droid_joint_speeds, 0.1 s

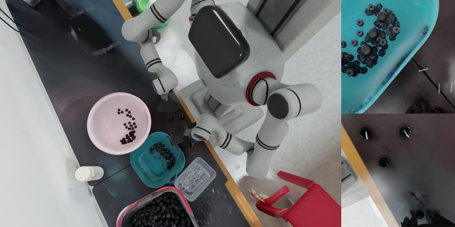R joints 59 111 -149 -84 -122 -94 199, 186 -130 21, -11 -24 -96, 91 -40 0, 22. L joints -17 -109 130 109 152 96 -196, 194 153 14, 3 -3 -100, -65 -76 0, 8. Camera 346 219 1046, -13 -22 -97, -86 50 0

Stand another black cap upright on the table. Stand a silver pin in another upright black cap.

[-0.03, 0.01, -0.02, 0.02, -0.02, 0.03, -0.01, 0.66, 0.01, 0.00, 0.01, -0.06, 0.01, -0.05, 0.02, 0.90]
